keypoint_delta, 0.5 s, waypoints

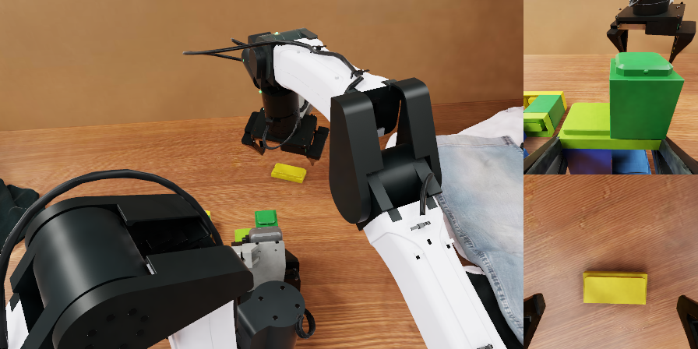R 33 492 606, 9 96 28, 94 1 -35, 93. L -23 493 389, -9 8 99, 100 1 9, 61. Camera 543, -2 66 75, 100 3 0

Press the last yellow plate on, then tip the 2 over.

R503538500497502498505501495 L500500500490500500510500501
